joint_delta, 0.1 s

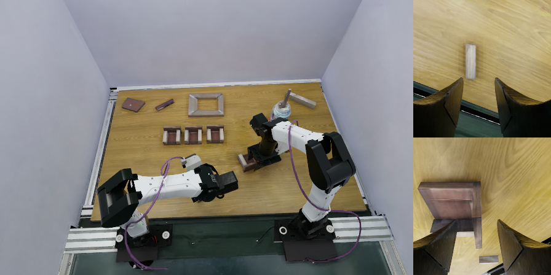R joints 23 102 65 -53 -1 94, 272 -148 41, -1 0 -100, -94 -33 1, 52. L joints -72 91 60 -63 -36 -97, 152 85 87, 54 22 -81, 42 -91 3, 40. Camera -171 49 970, 53 0 -85, -4 -100 -2

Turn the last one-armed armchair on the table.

R500500500501500500501 L476512482490468474499
